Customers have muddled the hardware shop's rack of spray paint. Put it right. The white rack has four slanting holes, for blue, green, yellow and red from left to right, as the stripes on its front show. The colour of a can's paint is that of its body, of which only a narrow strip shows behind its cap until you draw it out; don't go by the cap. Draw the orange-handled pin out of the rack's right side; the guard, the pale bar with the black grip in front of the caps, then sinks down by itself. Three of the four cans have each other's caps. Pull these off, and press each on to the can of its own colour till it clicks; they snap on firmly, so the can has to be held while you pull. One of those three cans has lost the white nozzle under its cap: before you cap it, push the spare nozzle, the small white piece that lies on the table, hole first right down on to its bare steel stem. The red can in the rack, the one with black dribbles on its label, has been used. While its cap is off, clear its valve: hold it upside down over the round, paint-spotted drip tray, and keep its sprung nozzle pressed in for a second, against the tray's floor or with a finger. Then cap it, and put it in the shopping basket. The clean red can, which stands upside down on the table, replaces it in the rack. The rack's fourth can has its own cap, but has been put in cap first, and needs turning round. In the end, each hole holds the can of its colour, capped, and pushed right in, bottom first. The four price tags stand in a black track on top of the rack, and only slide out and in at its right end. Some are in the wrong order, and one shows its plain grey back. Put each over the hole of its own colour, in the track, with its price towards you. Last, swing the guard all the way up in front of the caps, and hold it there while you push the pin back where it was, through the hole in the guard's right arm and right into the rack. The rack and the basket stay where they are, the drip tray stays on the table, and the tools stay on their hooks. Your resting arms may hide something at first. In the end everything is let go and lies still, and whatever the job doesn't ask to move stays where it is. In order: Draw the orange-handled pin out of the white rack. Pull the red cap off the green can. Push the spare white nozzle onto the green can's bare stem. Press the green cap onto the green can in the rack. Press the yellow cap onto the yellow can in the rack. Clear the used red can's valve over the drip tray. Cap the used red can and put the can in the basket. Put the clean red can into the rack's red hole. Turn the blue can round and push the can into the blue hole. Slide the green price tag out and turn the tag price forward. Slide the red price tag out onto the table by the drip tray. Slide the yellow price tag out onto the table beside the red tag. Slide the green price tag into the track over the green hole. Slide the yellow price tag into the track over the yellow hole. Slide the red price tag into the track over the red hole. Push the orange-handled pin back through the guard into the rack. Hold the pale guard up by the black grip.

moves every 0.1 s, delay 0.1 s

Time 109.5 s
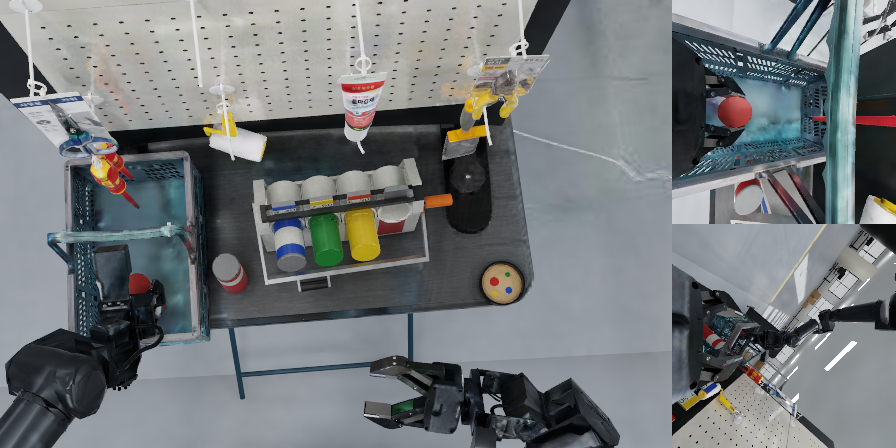C577 R515833270401498511510434574063e603819195 L427873311496585553600500508044e396791215

R496499499512499498500 L500502499500500500519
R498499501506500499500 L500502499500500500506
R500500501 L500502499
L499502499
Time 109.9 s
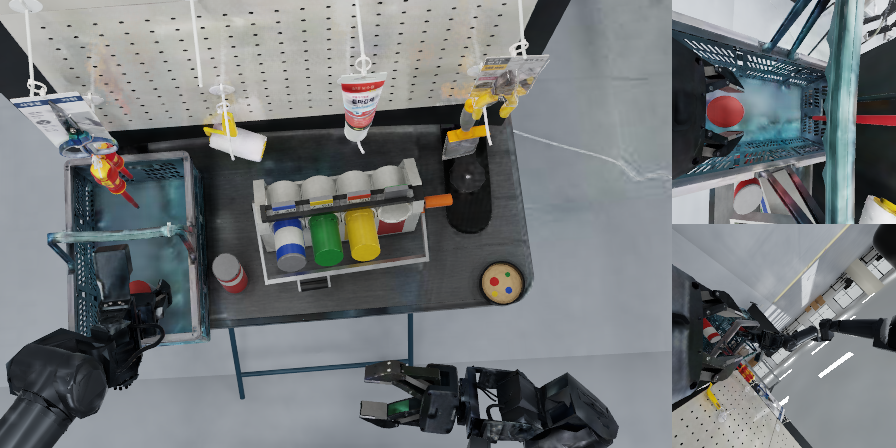C577 R513832269400499510507425566063e601820196 L427873311496585553600499509063e397791215

L499502498
L500502499
L500502499
L500502499
L500502499
L500502499
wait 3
R497500498508499499500
R493499496516498498500
R491495497518497498500
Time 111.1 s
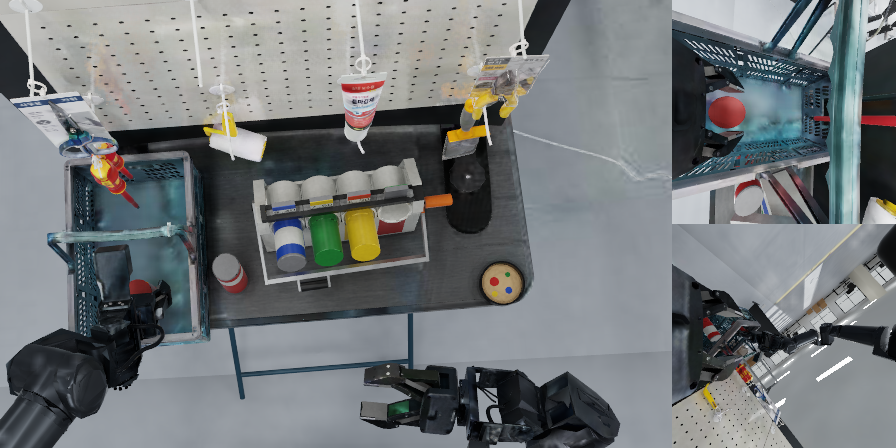C577 R513833268400500508505419559063e600820197 L427874311496585552600500509063e397791215

R491494497518497498500
R491494498519498499500 L500494498
R491495497519498499500 L500487497
R494495499510499500500 L500475496
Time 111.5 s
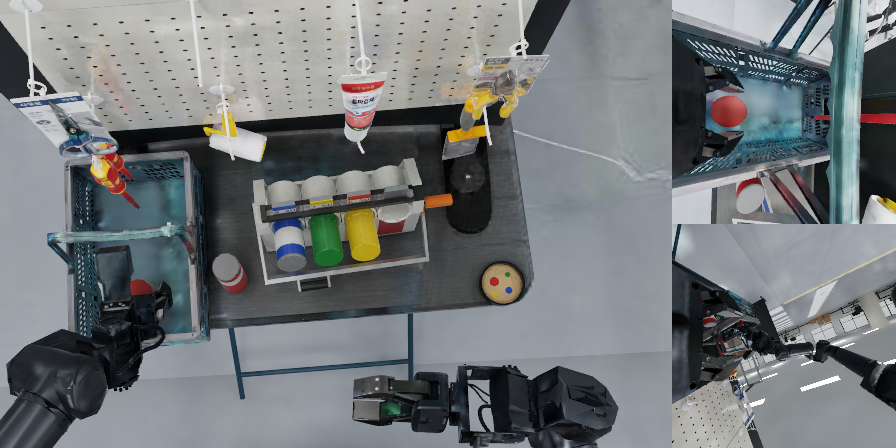C577 R509833266400503504499406535063e595821199 L428873310496585552600500508063e396790214

R497494501 L500465495
R499497501 L499471497
R499498500 L505473495503497501500
R499498500e507497502 L512471491504495502500
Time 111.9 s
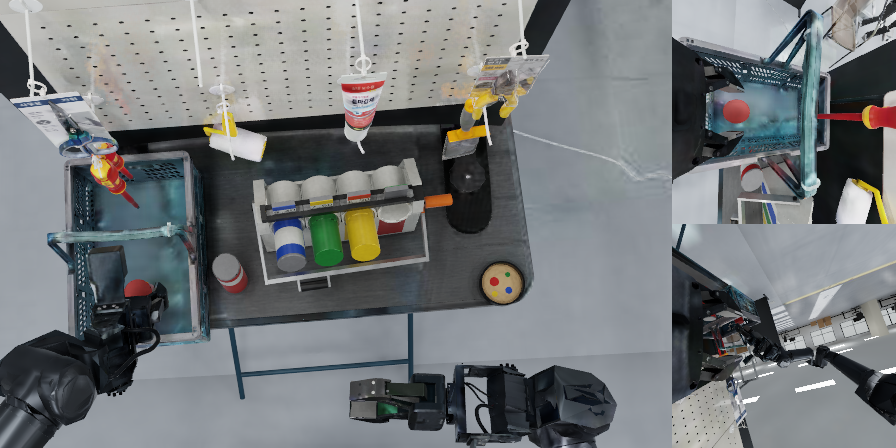C577 R509832266400502504499404530063e594822200 L428862308495585553600500510063e392786212

Re508496503 L513478492504497500500
L517485491505494501492
L524486488507490503492
L530490487507493501494
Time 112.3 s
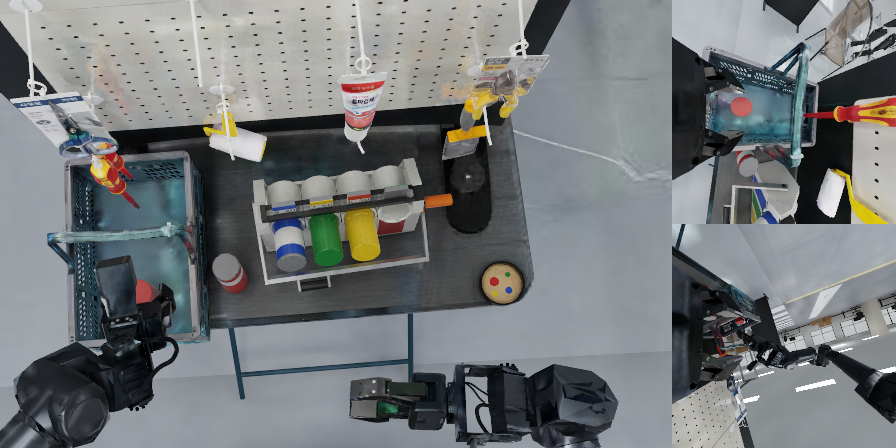C577 R509831266400502504499405530063e595821200 L433853305486580558598503520059e391787209

L532497489507493501500
L533501491508490502500
L533504491506493500500
L531509494506493501500e526531501
